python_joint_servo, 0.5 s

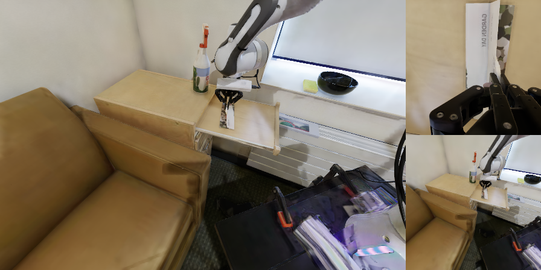R joints 6 46 -2 -102 -1 148 33, 650 48 27, 1 -1 -100, 48 88 0, 9. Camera 64 412 486, 66 -28 -70, -35 -94 4
arm.servo_j([0.102, 0.801, -0.032, -1.777, -0.016, 2.586, 0.574])
arm.gripper.move(0.009)

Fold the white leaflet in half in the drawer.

arm.servo_j([0.151, 0.941, -0.024, -1.595, -0.007, 2.527, 0.633])
arm.gripper.move(0.000)
